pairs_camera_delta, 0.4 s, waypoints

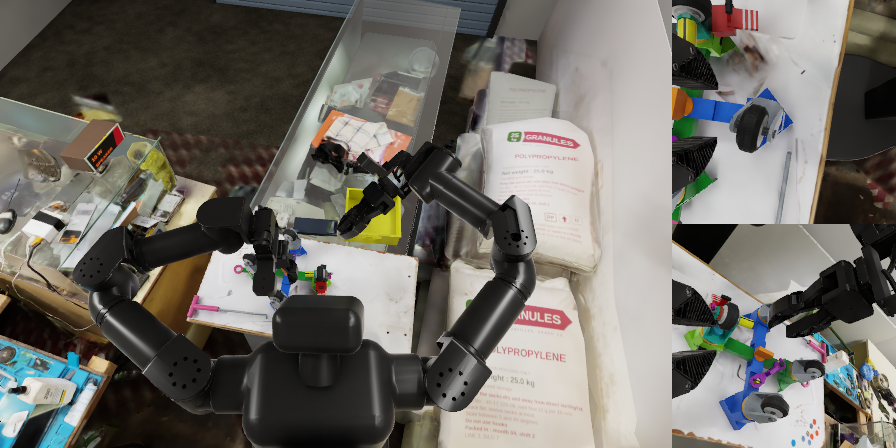R 22 20 1092, -70 69 20, -31 -54 78, 21. L -148 149 1083, 5 57 82, -100 3 4, 43. Camera 1091, 3 -55 -84

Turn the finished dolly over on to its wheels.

R: position x=+0 y=+0 z=+0 grip=+1 | L: position x=+5 y=+30 z=+51 rotation rx=+1.6 ry=+0.3 rz=+8.1 grip=-1
